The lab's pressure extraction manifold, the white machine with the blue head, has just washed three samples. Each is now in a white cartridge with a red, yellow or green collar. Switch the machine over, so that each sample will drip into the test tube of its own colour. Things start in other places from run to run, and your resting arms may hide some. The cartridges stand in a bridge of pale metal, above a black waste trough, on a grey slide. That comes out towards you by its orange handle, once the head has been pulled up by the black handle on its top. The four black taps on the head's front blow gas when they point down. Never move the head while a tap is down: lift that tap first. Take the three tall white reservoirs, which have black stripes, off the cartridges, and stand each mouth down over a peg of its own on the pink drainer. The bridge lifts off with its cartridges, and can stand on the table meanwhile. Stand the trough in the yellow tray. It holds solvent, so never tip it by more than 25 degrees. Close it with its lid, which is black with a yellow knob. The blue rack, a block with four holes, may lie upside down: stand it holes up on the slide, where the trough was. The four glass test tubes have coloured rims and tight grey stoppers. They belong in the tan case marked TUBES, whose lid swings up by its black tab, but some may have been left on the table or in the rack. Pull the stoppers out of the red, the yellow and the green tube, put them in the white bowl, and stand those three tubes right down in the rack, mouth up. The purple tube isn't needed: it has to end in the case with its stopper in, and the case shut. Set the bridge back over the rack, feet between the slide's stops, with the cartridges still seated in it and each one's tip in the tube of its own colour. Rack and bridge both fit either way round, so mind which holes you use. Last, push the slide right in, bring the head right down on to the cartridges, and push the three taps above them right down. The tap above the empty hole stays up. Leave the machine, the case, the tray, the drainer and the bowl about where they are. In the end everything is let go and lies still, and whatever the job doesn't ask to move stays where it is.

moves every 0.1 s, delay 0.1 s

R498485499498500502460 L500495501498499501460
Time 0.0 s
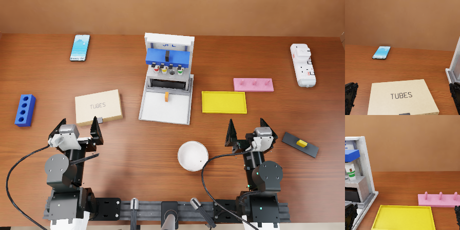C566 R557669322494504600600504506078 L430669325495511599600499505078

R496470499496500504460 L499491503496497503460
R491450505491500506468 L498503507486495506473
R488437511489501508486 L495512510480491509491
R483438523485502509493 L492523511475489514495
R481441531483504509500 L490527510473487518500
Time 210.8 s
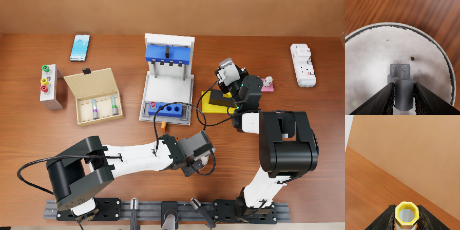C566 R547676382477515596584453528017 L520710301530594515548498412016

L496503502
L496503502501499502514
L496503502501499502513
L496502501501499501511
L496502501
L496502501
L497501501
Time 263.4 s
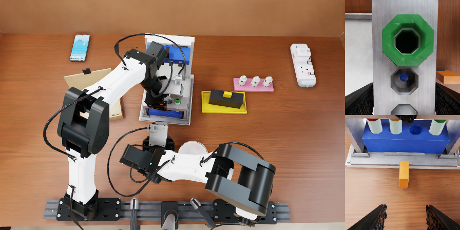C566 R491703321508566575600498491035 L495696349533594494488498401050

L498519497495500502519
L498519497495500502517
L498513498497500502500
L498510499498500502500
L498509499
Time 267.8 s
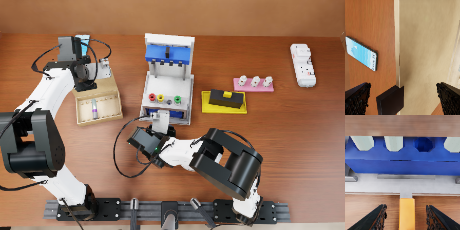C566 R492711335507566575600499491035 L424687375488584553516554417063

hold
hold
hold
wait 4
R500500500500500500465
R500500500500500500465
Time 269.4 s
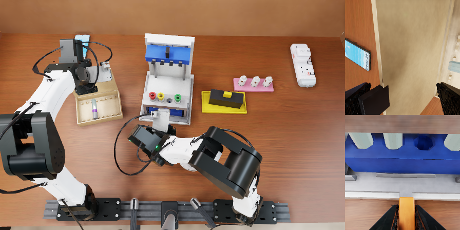C566 R493711339507566575600499491012 L425686369488585551516552416063

R495492550500498503490 L509487460499500499493
R495492550500498503490 L509497459497499499493
R495491549501497503490 L509505459496499499492
R496491549501497503490 L509510459495499499495
R496491543501497503490 L509514463496499499489
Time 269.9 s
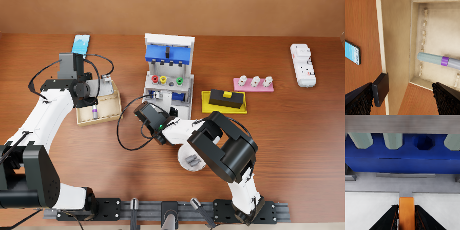C566 R495711357508566574600499491012 L429686353489587548517550415052

R495491538502497503490 L508516467497500499491
R495491530502497503490 L507521471498500498492
R495491526502497503490 L506523475498499498500
R496489522502498503490 L507531477496500498500
R497487520503499503490 L507537480494500497500
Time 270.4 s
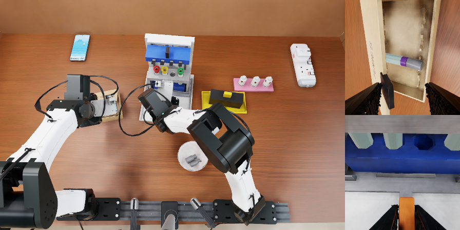C566 R496711365507566574600499491012 L432697340490590543517544412041

R498484519504500503490 L507537484495500497500
R499482520505501503490 L507537488495501496500
R500479523506502504490 L508530491495501495500
R502476526507502504490 L508523494496502495500
R504482519506503502490 L504512497498501497500
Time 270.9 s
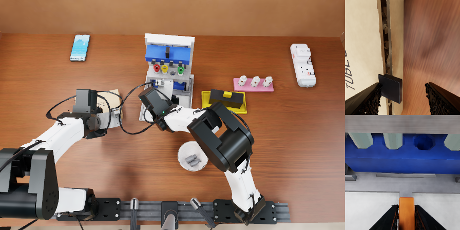C566 R496711366507566574600499491012 L433711336491592538518539410041

R507488512506505501490 L499505498498500500500
R507488512506505501490 L499501499
R507488513506505501490
R504492507504503501490
R500497502502501500490
R501497502
R501497503
R501497503
R501497503
R501497503
R501497503
R501497503
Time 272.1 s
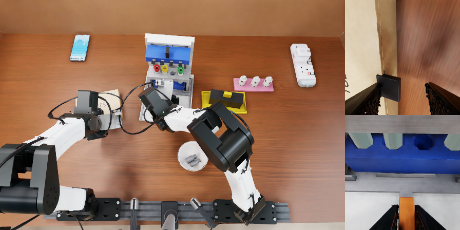C566 R496711366507566574600499491012 L433712335491593536518537409041

R501497503
R501497503
R501497502
R501497502502501500519
R501498502501501500519
R501498501500501500514
hold
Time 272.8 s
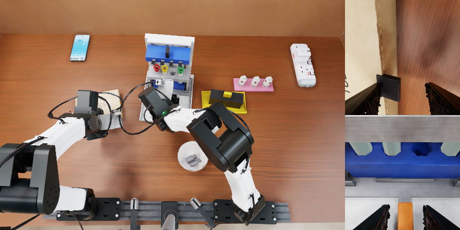C566 R496710367509564577599499489029 L433712335491593536518537409041

R498502499
R498502499
R495488492498497502500 L501491493501500500500
R492474486499496504500 L503481486
R493466481499497504500 L506461489507493495500
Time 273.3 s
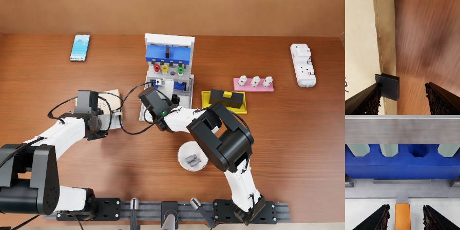C566 R497710366510564576599497489029 L433711332491594533518534408041

R491457480500497505500 L510444499515487490500
R487440486502498507506 L506444506518477485500
R486428492503498508506 L502448509519471481500
R488414496504498509500 L502455506517468478500
R489401496505498510500 L501458503516467476500
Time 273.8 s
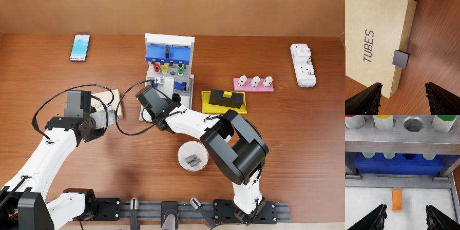C566 R497693361510565575599496490034 L434694331494589545544543421041

R496399496504498509500 L501457502516467474500
R500402497503497508500 L501456501517467473500
R498418504500496506500 L502456499517468473500
R494432509498496504500 L502457498516469472500
R492441514498496504500 L501458496515469471500
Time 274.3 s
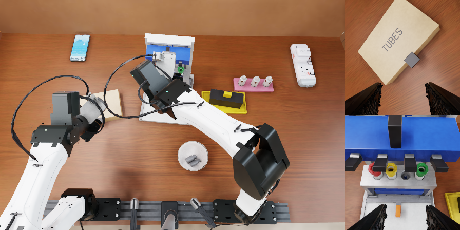C566 R498661361509564576599498490034 L434679330497582557581536453041

R490451515498496504500 L501459494515470471500
R491472519497495503500 L502461493515473472500
R492486524498495504500 L502464493514476474500
R496505519496495502500 L502480492510480477500
R498517511494494500500 L502496490506482480500
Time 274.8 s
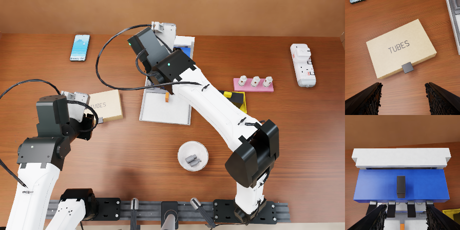C566 R498650371510563577599499489034 L433667328499574567598512487041

R494513501495495501500 L502504493505488484500
R492508494497497501500 L502510496504492488500
R492507492497498501500 L501509500503495494500
R494507493497498501500 L500506501502497498500
R494506493497498501500 L499503500
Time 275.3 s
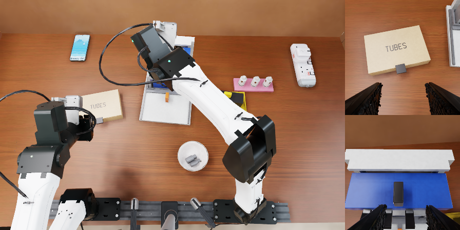C566 R498651373510564576599498489034 L433669327501572569600501498041

R493506493497497502500 L499502500
R493505493497497502500
R493505493497497502500
R494504493497497502500
R494503493497497502500
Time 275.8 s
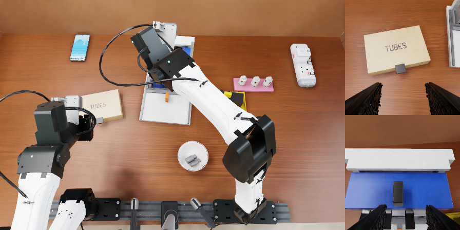C566 R498652373510564577599498489034 L433669327501572569600501498041

R494503493497497502500
R493502493497497502500
R493502493497497502500
R493502493497497502500
R493502493497497502500
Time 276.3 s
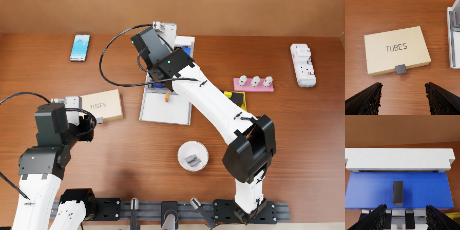C566 R498652373510564576599497489034 L433669327500571570600501499041

R493502493497497502500
R494502493497498502500
R495501495497498502500
R497499497
R497498499
R498498499
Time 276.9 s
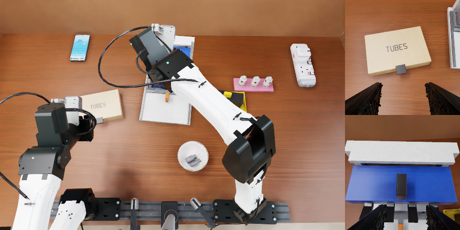C566 R497653371509566575600497491034 L433669327500571570600501499041

R498497499
R498497499
R498497499
R498497499
R498497499
R498497499
R498497499
R498497499
R500503507499498501500
R502509514498497501500
R502513518499497501500
R503515521
R504513520
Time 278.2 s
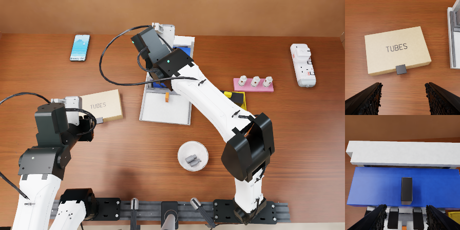C566 R496656376505566575600500493034 L433669327500571570600501499041

R503512520500499499500
R502504521502499501500
R501495521503499502500
R501497512502500501500
R500503503502502499500
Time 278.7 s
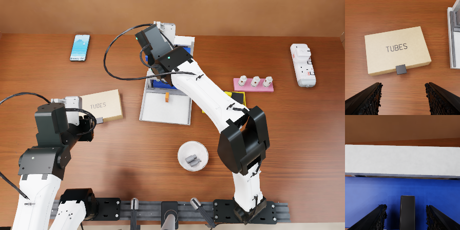C566 R497660380505567574600500493034 L433669327500571570600501499041

R501505501
R503505502
R503506501
R503506501
R503506501
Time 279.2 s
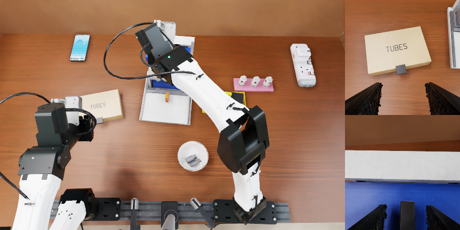C566 R497659381505566575600501492035 L433669327500571570600501499041

R502506501
R502506501
R502506501
R502506501
R502506501
R502506501
R502506501
R502506501
R502505500
R501503500
hold
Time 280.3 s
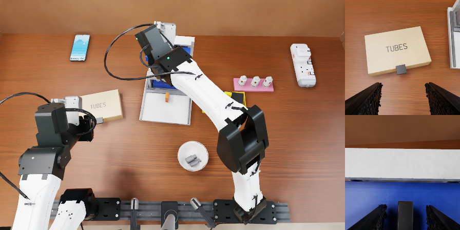C566 R497661381507566575600499491035 L433669327500571570600501499041

hold
hold
R500500500500500500465
R500500500500500500465
R500500500500500500489
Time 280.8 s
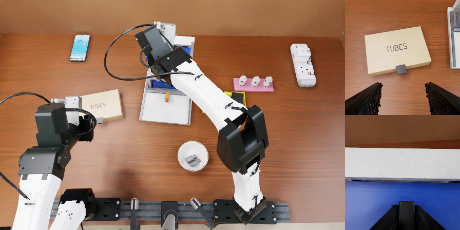C566 R497661381507566575600499491012 L433669327500571570600501499041

R501499500500500500489
R501499500500500500489
R500515497495499498490
R499531495491498496490
R500532494493498498490
R500533493494498499490
R500550493493498498490
R500559493492498497490
R500556493492498497490
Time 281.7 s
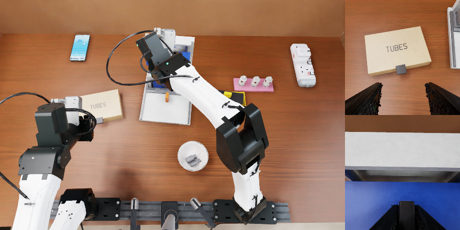C566 R497670381507566575600499491012 L433669327500571570600501499041

R500551492492498497490
R500544492492498497490
R500540492492498497490
R501540490490497496490
R501543488488497496490
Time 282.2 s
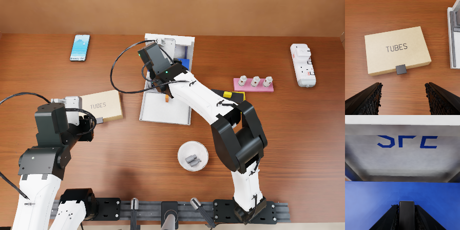C566 R497677381507566575600499491012 L433669327500571570600501499041

R501549486487496495490
R502555485485496494490
R502561483483496494490
R503566481482496493490
R503565482482496493490
R503565482483496493490
R501535490491498497490
R500506499499500500490
R501508498
R500510497497499499490
R500510497497499499490
R500510497497499499490
R500510497497499499490
R500510497497499499490
R500510497497499499490
R500510497497499499490
R500510497497499499519
R500510497497499499519
R500509497497499499515
R499505498
R499505498
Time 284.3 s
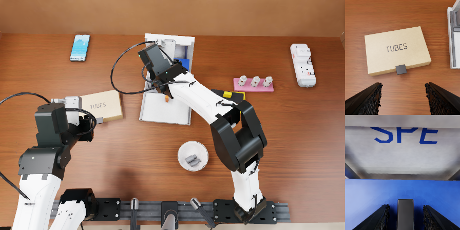C566 R497678381508566575600498491030 L433669327500571570600501499041

R499505498
R500484491501499502500
R501462484503499503500
R500456475503499503500
R498451472504499504500
R481458484502499506470
R466469495498500507470
R460478503498500508491
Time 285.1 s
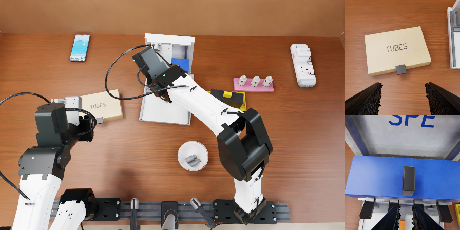C566 R491670372506571570600497494000 L433669327500571570600501499041

R461490504498500508500
R478506500497500505500
R488513500498500505500
R498503503502502503500
R504496504504503500500
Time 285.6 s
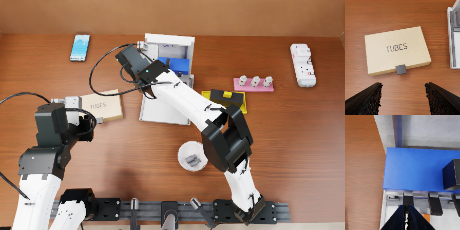C566 R484676371505575566600499494000 L433669327500571570600501499041

R504491505504503500500
R503490505504503500500
R502491504504502500500
R501491504503502501500
R501491504503501501500
